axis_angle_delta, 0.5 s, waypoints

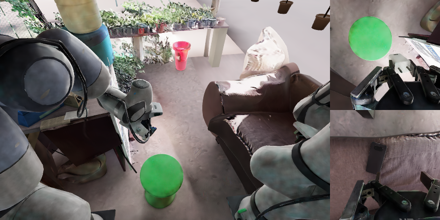R 219 -640 417, -1 0 -100, 99 14 -1, 88. L 412 107 401, 5 8 -100, 59 80 9, 38. Camera -134 27 1126, 70 -5 -71, -10 -100 -3

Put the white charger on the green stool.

left position: -1.4 -8.7 -21.1; rotation: -0.85 0.51 0.12 4.7; gripper: 0.0
